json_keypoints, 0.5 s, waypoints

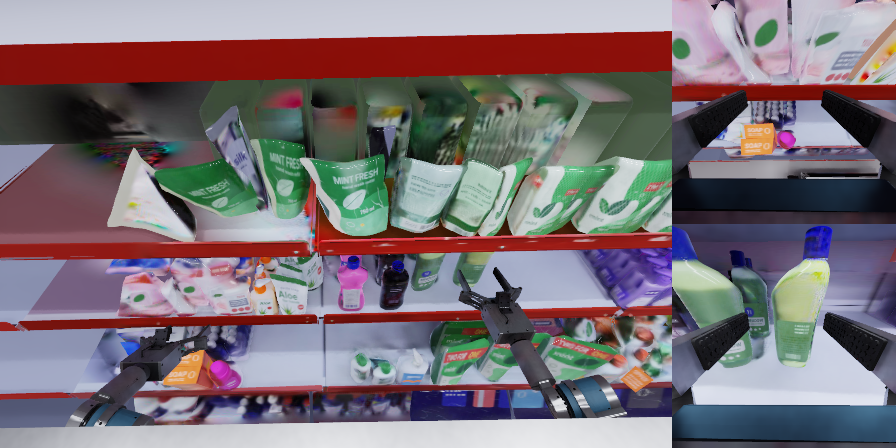R 580 -384 131, 99 5 -16, 5 -100 1, 92. L 456 386 67, 76 0 -65, 0 -100 0, 92. Base. Camera 49 -1 848, 71 0 -71, -1 -100 -1
{"right": {"points": [461.3, -389.5, 149.7, 576.8, -327.8, 130.4, 582.5, -439.4, 131.4]}, "left": {"points": [364.7, 386.1, 145.7, 455.6, 329.5, 67.6, 455.8, 442.0, 67.3]}, "base": [0.0, 0.0, 0.000]}

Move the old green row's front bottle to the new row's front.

{"right": {"points": [465.9, -304.3, 128.2, 567.7, -222.8, 103.5, 593.2, -333.3, 104.6]}, "left": {"points": [364.2, 387.0, 145.4, 455.2, 330.4, 67.4, 455.5, 442.9, 67.3]}}
